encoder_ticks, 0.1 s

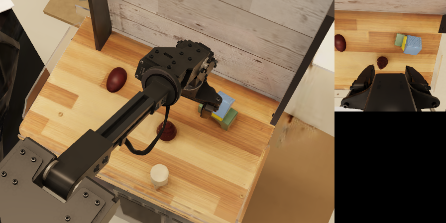R joints -9 5 24 3 59 -12, 296 -38 115, 4 1 -100, 2 -100 0, 56. Camera 6 -137 864, 33 15 -93, 41 -91 0
1944,2104,2317,2079,2718,1916,56

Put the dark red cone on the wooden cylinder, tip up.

1990,2107,2397,2071,2663,1910,56
